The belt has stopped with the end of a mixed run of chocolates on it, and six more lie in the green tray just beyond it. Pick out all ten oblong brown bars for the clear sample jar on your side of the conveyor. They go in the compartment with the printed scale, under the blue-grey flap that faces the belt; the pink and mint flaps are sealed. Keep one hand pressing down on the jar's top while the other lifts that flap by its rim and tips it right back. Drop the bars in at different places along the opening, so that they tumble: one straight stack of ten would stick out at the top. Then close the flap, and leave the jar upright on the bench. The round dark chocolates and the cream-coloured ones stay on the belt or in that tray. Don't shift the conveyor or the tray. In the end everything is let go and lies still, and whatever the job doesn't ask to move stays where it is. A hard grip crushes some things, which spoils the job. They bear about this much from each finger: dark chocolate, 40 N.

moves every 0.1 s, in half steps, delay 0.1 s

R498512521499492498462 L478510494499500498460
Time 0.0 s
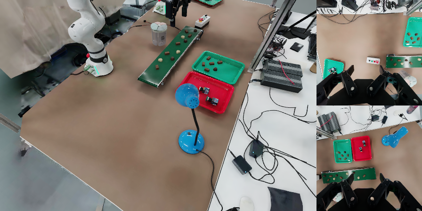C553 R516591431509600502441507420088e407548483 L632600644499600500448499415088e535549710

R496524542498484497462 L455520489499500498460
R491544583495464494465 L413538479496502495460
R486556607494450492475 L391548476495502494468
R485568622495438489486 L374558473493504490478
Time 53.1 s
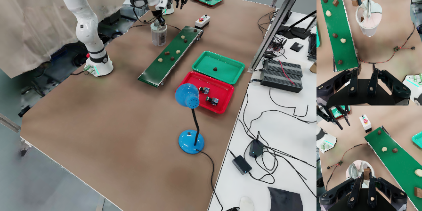C553 R497666575527589538550521416021e396546505 L536661627488598487429500570042e490549732

R489516508
R498506504
hold
hold
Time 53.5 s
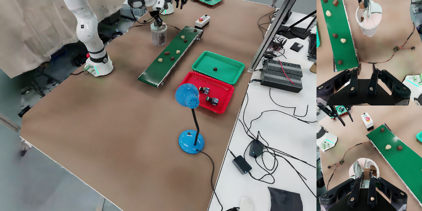C553 R495669577527589537550521416021e396546506 L536661627488598487429500570042e490549732

R499500496
R499500496
hold
hold
hold
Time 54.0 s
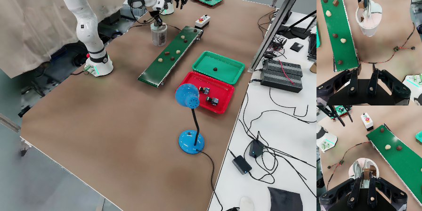C553 R495669577527589537549521415021e397546506 L536661627488598487429500570042e490549732

hold
R511502495500480500490
R520504490500460500490
R527514490502462503490
R525526497502470503490
R510522503500484500490
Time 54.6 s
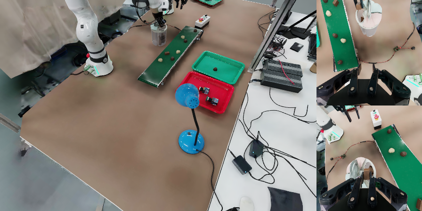C553 R498669575519589542565521427021e400546505 L536661627488598487429500570042e490549732

R505504504
R501496502
hold
hold
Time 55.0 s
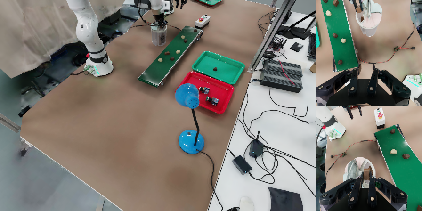C553 R499672575516589544571521432021e404547506 L536661627488598487429500570042e490549732

hold
hold
R500500500500500500521
R500500500500500500521
R507490483500500500521
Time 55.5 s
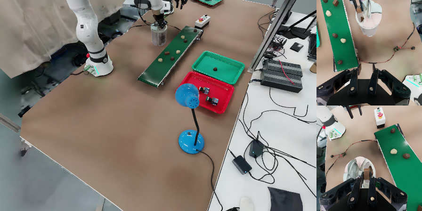C553 R499672575515589544570521432021e404547506 L536661627488598487429500570042e490549732

R513482466500500500514
R519488424491508504500
R519504397481516509500
R516530379468528514500
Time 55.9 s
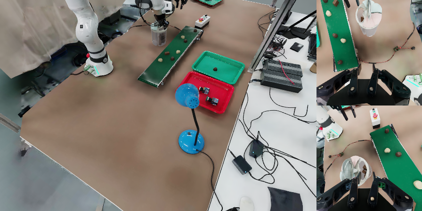C553 R502670565516590540567519428042e402546504 L536661627488598487429500570042e490549732

R514540383463536520500
R514548383460540524500
R519550380463542527500
R520548384472534523500
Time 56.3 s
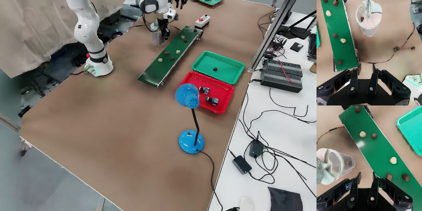C553 R505679541509599512543507410042e407547501 L536661627488598487429500570042e490549732

R518544393480524517500
R511532423491512509500
R506522444
R502508479
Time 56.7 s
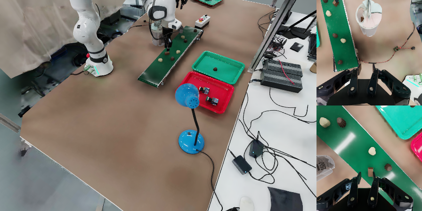C553 R508687522500600500528500404042e416550498 L536661627488598487429500570042e490549732

R499502491
hold
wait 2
R498512497
R496524495500502500500
